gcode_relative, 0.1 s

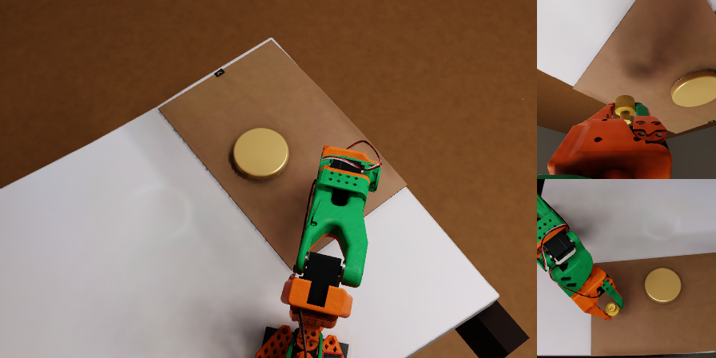R 227 -1 57, 50 -1 -87, 2 100 0, 23. Camera -204 3 859, 44 9 -89, 21 -98 0

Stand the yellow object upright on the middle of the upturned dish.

G91 G1 X3.1 Y7.2 Z0.0 A0.0 B-0.2 C2.0 S7.8
